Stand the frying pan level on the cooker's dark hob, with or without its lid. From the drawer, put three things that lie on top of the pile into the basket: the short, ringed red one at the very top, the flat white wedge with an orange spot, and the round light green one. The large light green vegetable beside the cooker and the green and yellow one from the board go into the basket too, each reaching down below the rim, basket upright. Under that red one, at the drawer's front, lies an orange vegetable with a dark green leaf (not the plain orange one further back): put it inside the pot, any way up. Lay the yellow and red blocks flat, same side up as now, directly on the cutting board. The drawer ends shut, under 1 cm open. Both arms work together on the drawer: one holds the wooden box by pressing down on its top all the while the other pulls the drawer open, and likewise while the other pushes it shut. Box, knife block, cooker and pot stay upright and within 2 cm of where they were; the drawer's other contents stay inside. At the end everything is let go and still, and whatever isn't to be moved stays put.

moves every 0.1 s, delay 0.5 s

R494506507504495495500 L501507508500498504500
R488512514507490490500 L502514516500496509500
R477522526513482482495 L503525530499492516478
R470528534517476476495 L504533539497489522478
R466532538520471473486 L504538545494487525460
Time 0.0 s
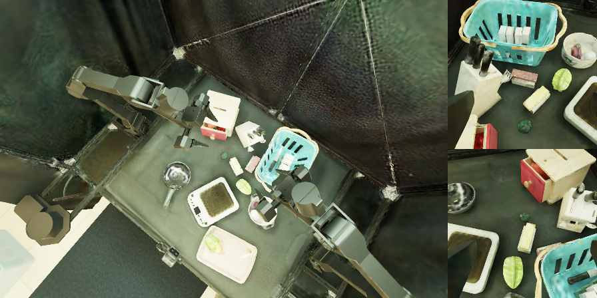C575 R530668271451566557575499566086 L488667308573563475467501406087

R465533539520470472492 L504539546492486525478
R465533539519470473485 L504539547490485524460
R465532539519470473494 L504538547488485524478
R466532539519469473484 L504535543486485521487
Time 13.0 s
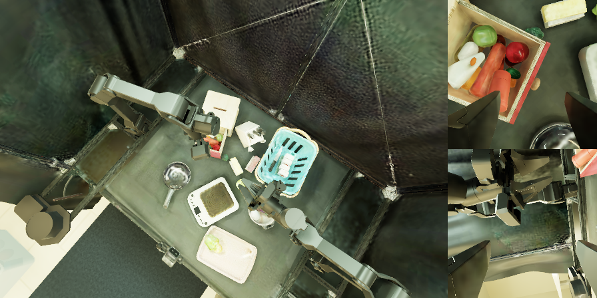C575 R511681270421503562490598483065 L477697311517598494518491402058

hold
hold
R501502498498498497496 L500507502498505503478
R502503495496497493500 L500515504496510506478
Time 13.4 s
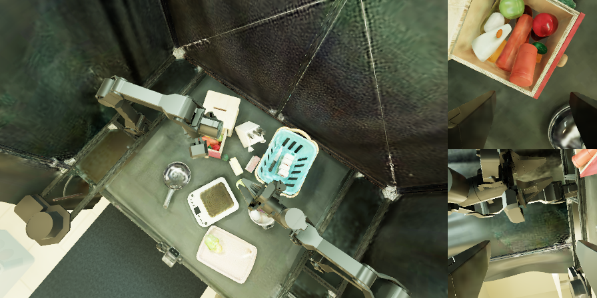C575 R511681270421503562490598483065 L474697314507600501519500402054

R503505491493494488482 L500521505494513507489
R504506489491493486487 L500523505493514507510
R504504491493494489494 L499521503496509504500
R503502493495496493507 L500518501498504502500
R501500497498498497500 L500516498
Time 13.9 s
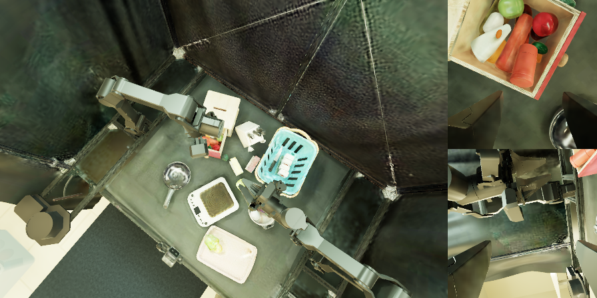C575 R511682269421506561493598481061 L474699314505600499516498401033

L500515499
L499515499
L499514499
L500508499
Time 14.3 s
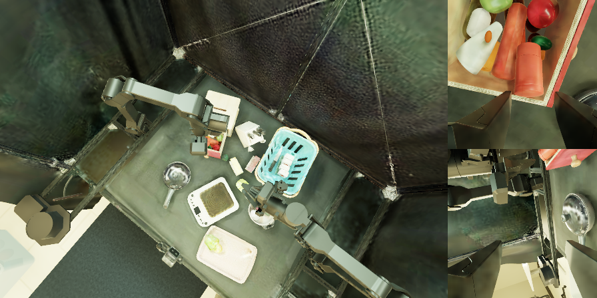C575 R513684265419526552511595470045 L474708315496600491501491400032

L500502500
L500500500500500500484
L500500500500500500484
L500500500500500500492
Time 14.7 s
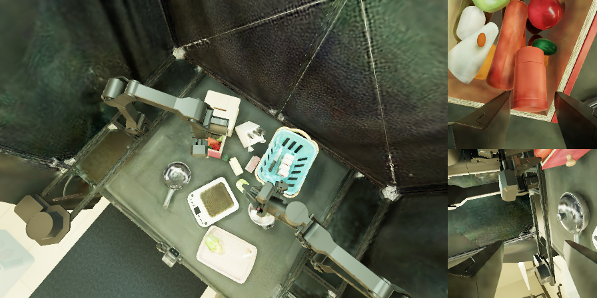C575 R513684265419527551513594470045 L474713315496600491501491400032

L500500500500500500494
L500500500500500500495
L500500500500500500495
L499488500500500500505
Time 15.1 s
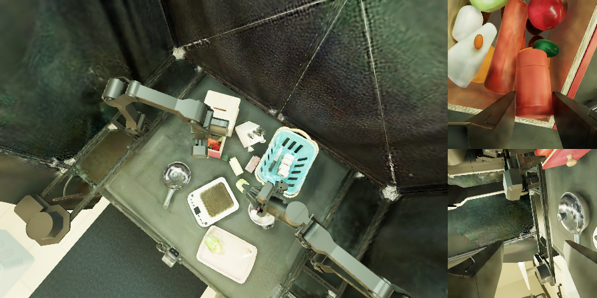C575 R513684265419527551512595470045 L474715315496600491500491400024

L500477500
L501468497498501496500
L503465495497502492500
L511470482493507482500
L518477471490511474500
L524482459488514470500
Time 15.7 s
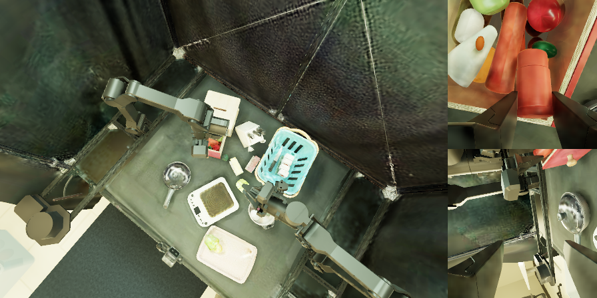C575 R513684265419527551513595470045 L474712315496600491500491400022

L528483454487515469500
L530483449487516469500
L531483447487516470500
L530484448487514472500
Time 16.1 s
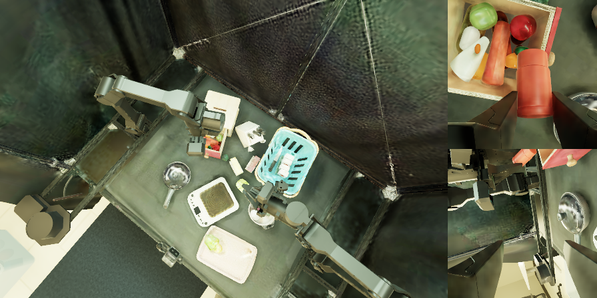C575 R513684265419527551513595470045 L478699308517597482490483402022

L529484449488513473500
L521489463491509481500
L513493477494506487500
L505498491498502494500
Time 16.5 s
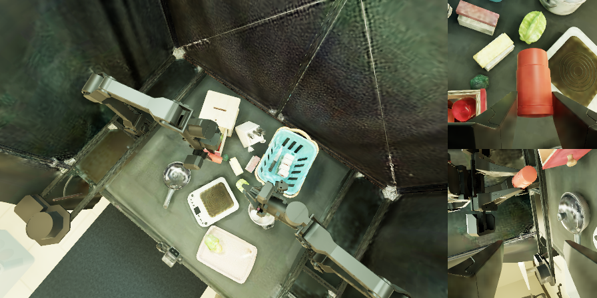C575 R513684265419527551513595470045 L490692289549577459461477411022

L501500497
hold
hold
hold
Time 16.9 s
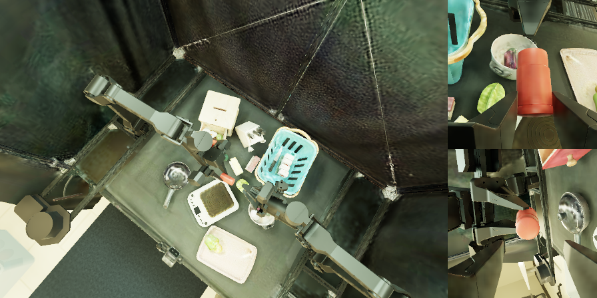C575 R513684265419527551513595470045 L498688274560556443444480420022

hold
R490501504499500498500
R481503508497500496500
R477504510498500498500
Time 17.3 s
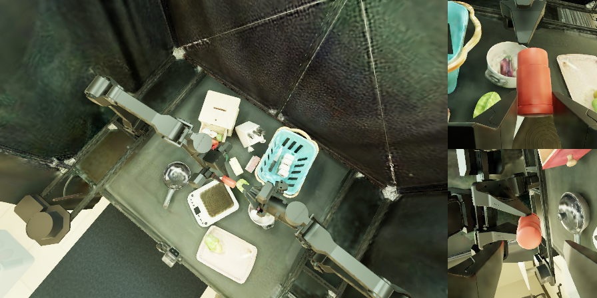C575 R513684265419527551513595470045 L499688272561553442442481421022

R478505512499500499500
R481506511
R484504510
R491502505500500500469
R498500502500500501469
R500498500501500501483
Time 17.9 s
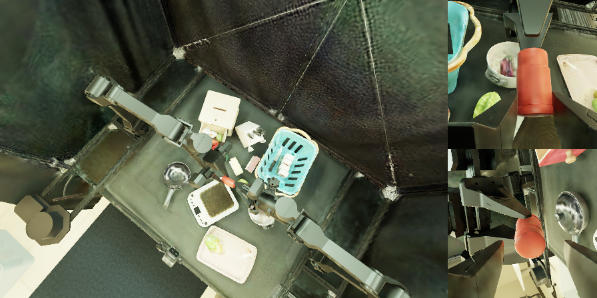C575 R506685268419531550516593468045 L499688272561553442442481421022

R500501499500500500494
R501501500500500499494
R500501500500500500494
R500500500500500500504
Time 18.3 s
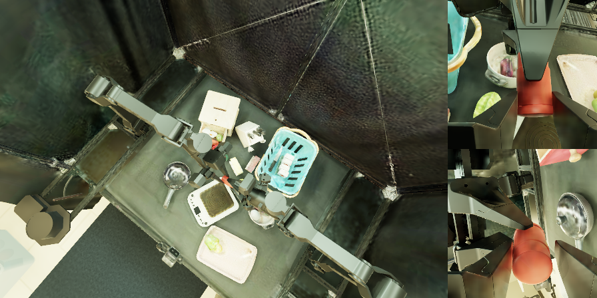C575 R501687271419531550516593468021 L499688272561554442442481421022

hold
hold
hold
L500500500500500501527
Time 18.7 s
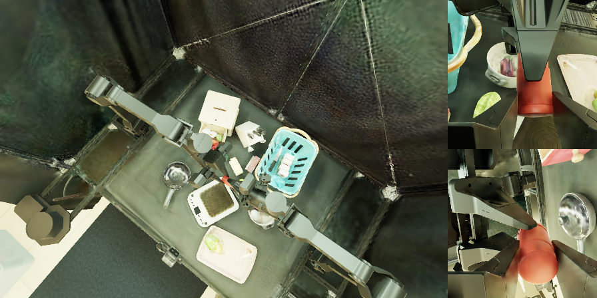C575 R501687271419531550516593468021 L499688272561554442442481421022

L500500500500500500527
L500499500500500500517
hold
R510496494499500500500 L492495508
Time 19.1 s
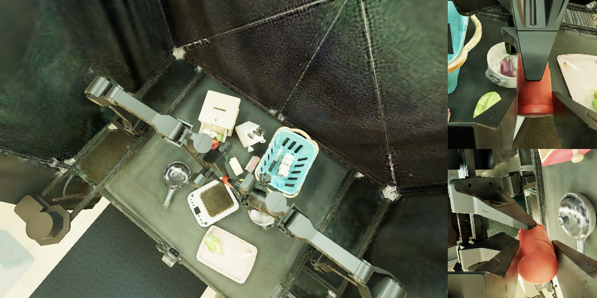C575 R501687271419531550516593468021 L499688272561553442442481421022

R521492488498501500500 L484487515
R530497493486508495500 L480491528511502506500
R533502501475514491500 L480498538522503512500
R536507511470520490500 L484513548528504518496
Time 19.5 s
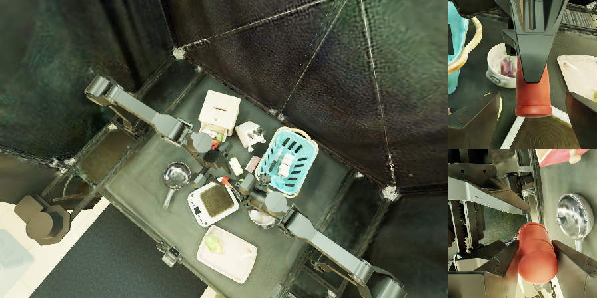C575 R501687271420532550517593468021 L499687272561554442442481421046

R536510517471523490500 L490523552529504520500
R538513522472525490500 L493532558527505524492
R539515525473527491500 L493534560525506526500
R540517527474529491500 L493534560520506528500
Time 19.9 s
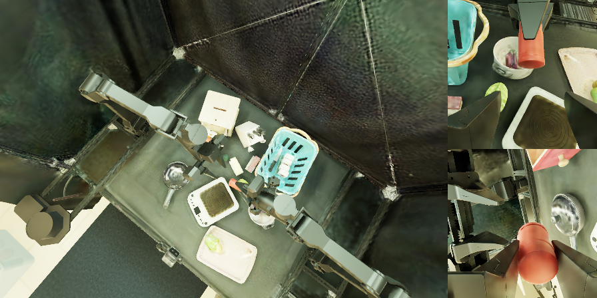C575 R510686268424541551518588456021 L493684280558561446442485420047

R539518529474530490500 L493533557516506528500
R539520531475530490500 L495524542510504521500
R538522532476530490500 L497515528506503513500
R535523533478530490500 L500506512502501506500
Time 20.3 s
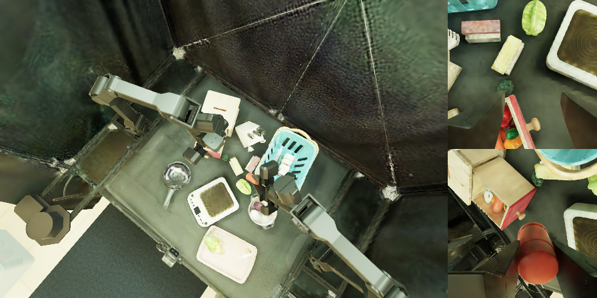C575 R526690277454574548506556418021 L488695305527593476438497422033

R532523534479529490500 L500502503
R522517525485520493500
R514512516491513495500
R506505507496505498500
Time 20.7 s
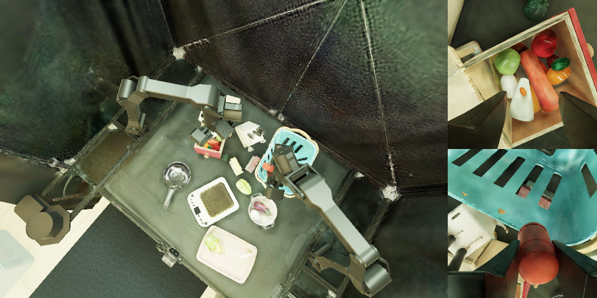C575 R540697288480592534478530407021 L486705322498600490435492425038

R502501503
R500499500
hold
hold
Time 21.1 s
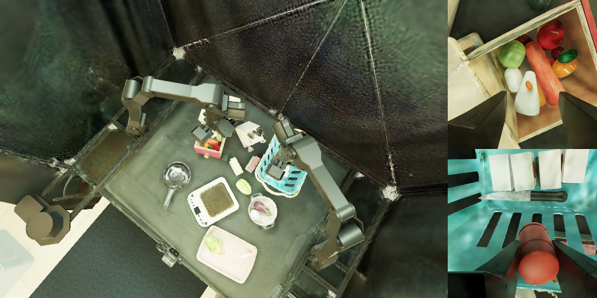C575 R551705300502599513449512415021 L486706323495599491434490425038

hold
hold
R500510501 L499511500501504500485
R501519503 L497522498501507500485
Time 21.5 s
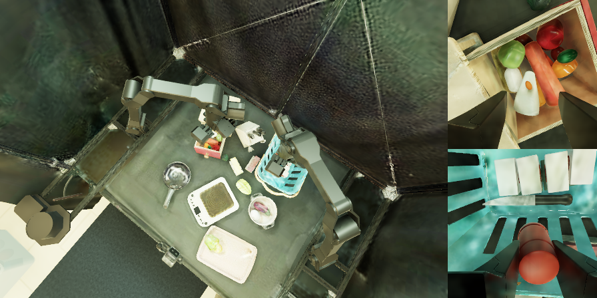C575 R552706301503599512448511416021 L486706323495599491434490425038

R502528504 L496525498501506501500
R501532504500501500500 L498521498501504500506
R501533503 L499518499
R501530503 L499517499
R501523502 L499515499
R501518502 L499515499
R500510501500500500514 L499509499
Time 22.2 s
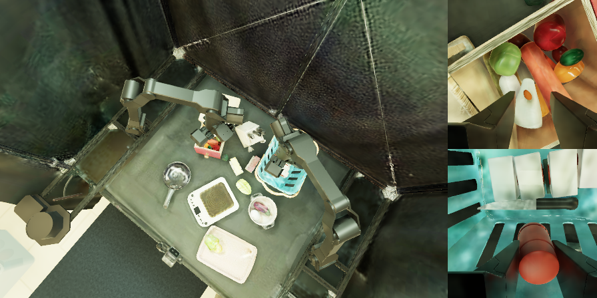C575 R552715302503599512447511416021 L485714323493599492430490430020

R500504500500500500514 L500503500
R500500500500500500509 L500500500500500500479
L500500500500500500479
L500500500500500500488
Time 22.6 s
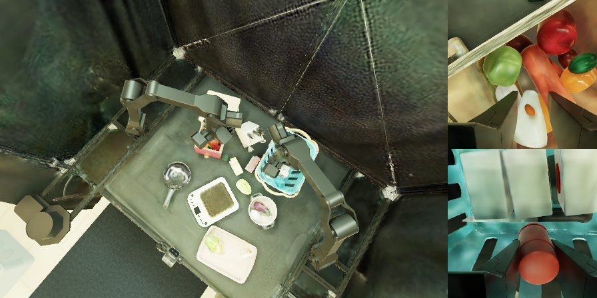C575 R552725302503599511447511416021 L485721322494600493429490430022

L500500500500500500488
L500500500500500500488
hold
hold
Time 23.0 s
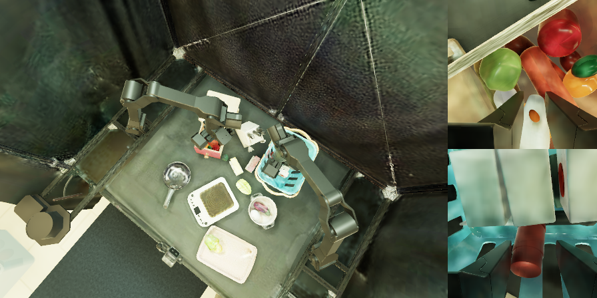C575 R552726302503599511447511416033 L485721322494600493429490430013

hold
R500487499 L501488499
R500475498 L501475498
R500461497 L502464496499503499490
R500454495 L503460494499505498490
R493454491505490504500 L504470491498514493490
R486459486510481508500 L503482488497523490490
R476468479514471510500 L502490484497531487490
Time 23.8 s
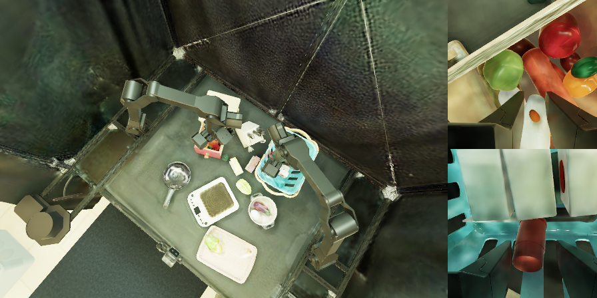C575 R552723302503599511447511416033 L485719322494600493429491430013

R470475474516466510500 L503490481497534484490
R465479470518463509500 L504491476498539482490
R463480468519463508500 L505492473499542480490
R461481465520463508500 L505493471501543479490
